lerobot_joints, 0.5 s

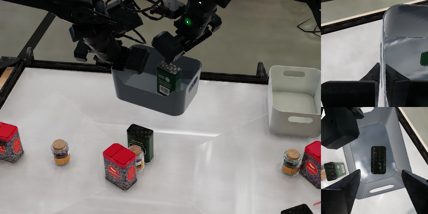R joints -19 109 110 -69 7 12, 165 -53 214, 22 31 -92, 84 -55 2, 59. L joints 19 104 82 -46 -22 -48, 201 90 136, 47 -21 -86, -31 -95 6, 2. Camera -747 -124 817, 76 9 -64, 12 -99 0
{"right_j1.pos": -19.3, "right_j2.pos": 109.4, "right_j3.pos": 109.6, "right_j4.pos": -68.9, "right_j5.pos": 6.5, "right_j6.pos": 12.1, "right_grip.pos": 74, "left_j1.pos": 19.5, "left_j2.pos": 104.1, "left_j3.pos": 81.6, "left_j4.pos": -46.2, "left_j5.pos": -22.1, "left_j6.pos": -48.4, "left_grip.pos": 2}

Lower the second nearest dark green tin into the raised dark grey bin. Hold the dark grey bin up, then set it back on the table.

{"right_j1.pos": -18.9, "right_j2.pos": 110.3, "right_j3.pos": 119.2, "right_j4.pos": -77.6, "right_j5.pos": 6.7, "right_j6.pos": 12.4, "right_grip.pos": 100, "left_j1.pos": 19.5, "left_j2.pos": 104.1, "left_j3.pos": 81.6, "left_j4.pos": -46.2, "left_j5.pos": -22.1, "left_j6.pos": -48.4, "left_grip.pos": 0}
